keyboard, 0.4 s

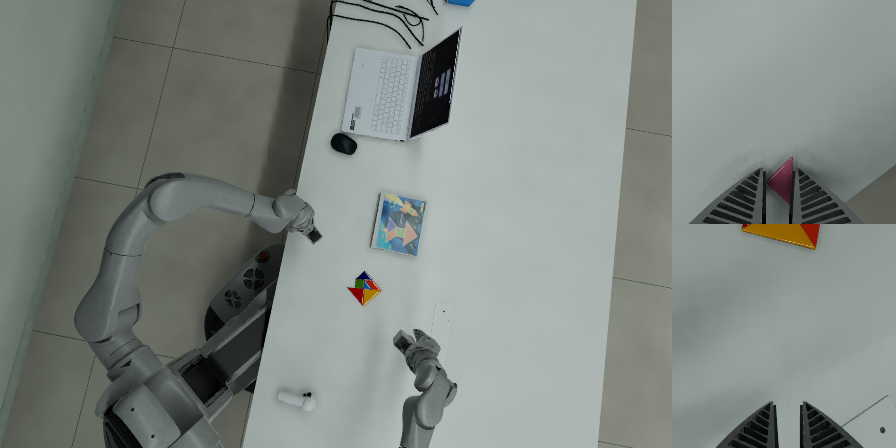R 244 1394 -167, 3 97 22, 63 -19 76, 17. L -113 1462 193, 0 100 0, -77 0 -64, 19. Camera 1477, 0 99 13, 100 0 0

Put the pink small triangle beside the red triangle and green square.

L> r1 x6
